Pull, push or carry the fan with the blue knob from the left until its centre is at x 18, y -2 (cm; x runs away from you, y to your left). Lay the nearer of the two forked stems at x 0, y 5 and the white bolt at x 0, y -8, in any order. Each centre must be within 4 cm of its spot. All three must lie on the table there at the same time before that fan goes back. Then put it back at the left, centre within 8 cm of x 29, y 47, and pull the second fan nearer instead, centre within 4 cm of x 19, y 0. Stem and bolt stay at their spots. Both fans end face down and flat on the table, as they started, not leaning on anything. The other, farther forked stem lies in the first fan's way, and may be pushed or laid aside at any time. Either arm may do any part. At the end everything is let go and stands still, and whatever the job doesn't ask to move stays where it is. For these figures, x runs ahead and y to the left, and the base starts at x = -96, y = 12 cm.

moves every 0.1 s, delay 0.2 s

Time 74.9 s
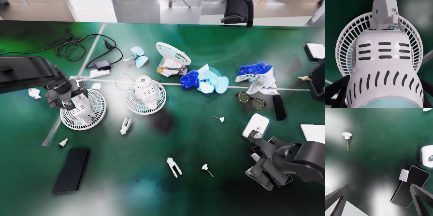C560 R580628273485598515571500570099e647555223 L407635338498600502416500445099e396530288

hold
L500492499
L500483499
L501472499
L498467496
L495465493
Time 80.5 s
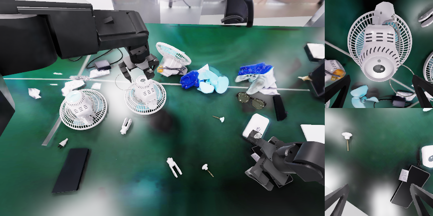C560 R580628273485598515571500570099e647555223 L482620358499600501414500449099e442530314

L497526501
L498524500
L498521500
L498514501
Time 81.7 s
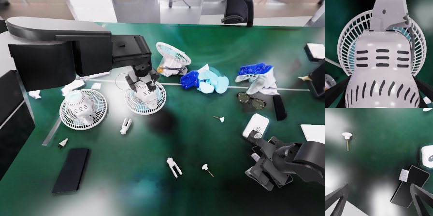C560 R580628273485598515571500570099e647555223 L482636358500600500414500449087e448540313

L499469501
L500459507
L496464513503499499490
L497476513504498498490
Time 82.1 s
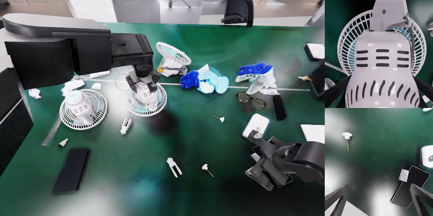C560 R580628273485598515571500570099e647555223 L483632355498600497413497451087e447538314

L499487507502498498490
L499491503500499497490
L498491504
L497491505
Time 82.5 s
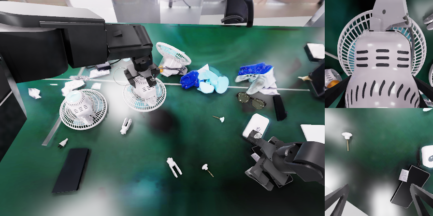C560 R580628273485598515571500570099e647555223 L483627357497600500413497451087e446534314

L497491505
L500491506
L502493505
L502497502
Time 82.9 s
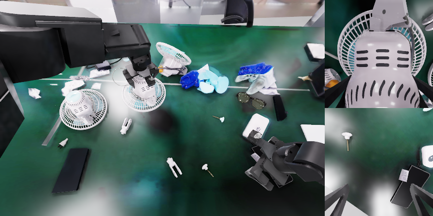C560 R580628273485598515571500570099e647555223 L482626357499600499413498450087e445534314

hold
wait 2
L510496491
L520491483
L530493476
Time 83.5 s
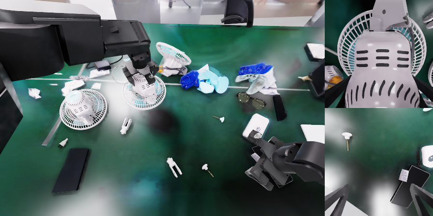C560 R580628273485598515571500570099e647555223 L482624358498600501414499449087e444533314

L532498473
L532503471
L534504471
L538503472499502498490
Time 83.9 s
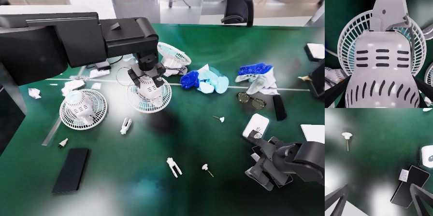C560 R580628273485598515571500570099e647555223 L489621351498600501415499448087e443536313

L541502471499503497490e515515500
L541502470498503497490e517513500
L534501475501504501490
L534502476
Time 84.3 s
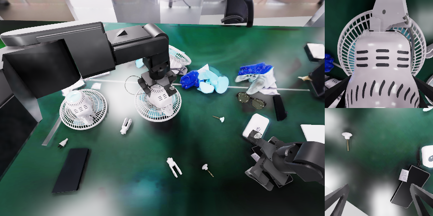C560 R580628273485598515571500570099e647555223 L501622341499600500415499447087e445544312

L537504470497501497490e517522496
L539505468497502497490e521512499
L532502476501503501490
L528509478
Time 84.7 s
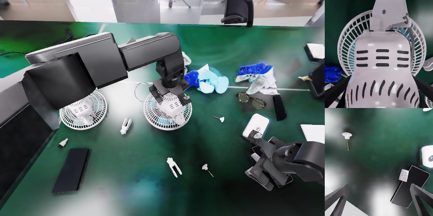C560 R580628273485598515571500570099e647555223 L512621331500600499415500448087e449551310

L527518473e524500502
L518517479498502501490e520492504
L511516486499504502490
L509513496502502501490
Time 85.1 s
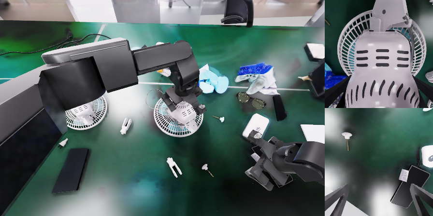C560 R580628273485598515571500570099e647555223 L522624324501600499415501447087e456552311

L512515492
L512517485e518497502
L509517487e517494503
L502512494500504503490
